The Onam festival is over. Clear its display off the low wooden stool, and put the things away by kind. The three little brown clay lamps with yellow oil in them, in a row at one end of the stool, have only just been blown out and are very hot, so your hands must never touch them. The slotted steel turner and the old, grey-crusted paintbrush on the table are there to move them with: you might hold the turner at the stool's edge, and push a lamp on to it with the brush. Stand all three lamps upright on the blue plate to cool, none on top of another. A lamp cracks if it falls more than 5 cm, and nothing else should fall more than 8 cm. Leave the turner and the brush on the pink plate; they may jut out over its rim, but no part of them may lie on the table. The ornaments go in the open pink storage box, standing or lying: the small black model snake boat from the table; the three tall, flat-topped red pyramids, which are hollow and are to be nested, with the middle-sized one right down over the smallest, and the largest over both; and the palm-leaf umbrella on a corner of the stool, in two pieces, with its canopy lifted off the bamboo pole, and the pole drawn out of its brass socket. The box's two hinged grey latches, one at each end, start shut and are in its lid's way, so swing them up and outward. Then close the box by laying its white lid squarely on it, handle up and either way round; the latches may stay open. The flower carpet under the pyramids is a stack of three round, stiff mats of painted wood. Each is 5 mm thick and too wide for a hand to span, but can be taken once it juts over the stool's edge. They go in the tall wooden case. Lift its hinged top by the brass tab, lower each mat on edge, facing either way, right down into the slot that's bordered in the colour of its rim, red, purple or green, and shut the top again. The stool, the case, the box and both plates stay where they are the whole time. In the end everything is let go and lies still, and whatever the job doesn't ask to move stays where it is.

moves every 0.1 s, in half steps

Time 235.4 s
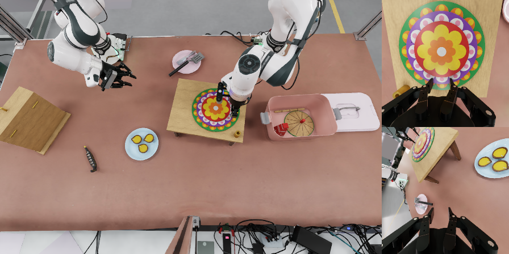C570 R418712393560579515439556444043e340594475 L546720351503600500518500598050e606599439

R432462511522532495500
R438464512521530494500
R460470518514520494500
R468472520512516493500
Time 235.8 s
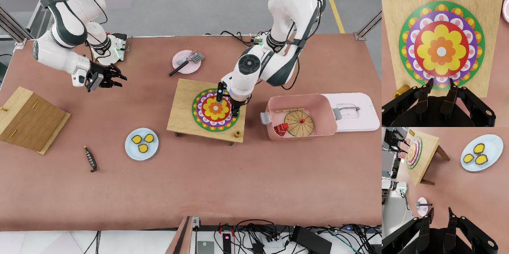C570 R408709391561578512432559458043e338594480 L546720351503600500518500598050e606599439

R475474524512514495500
R476476522512514495500
R479476521512512495500e486510542
R482474523510510494500e487510540
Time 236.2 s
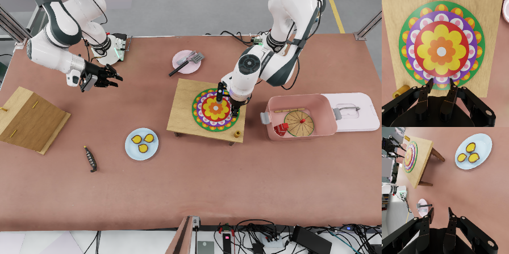C570 R403709390561578510429561465043e338595482 L546720351503600500518500598050e606599439

R487476522510508494500
R490474520507508495500
R493474519507508495500
R493474519507508495500
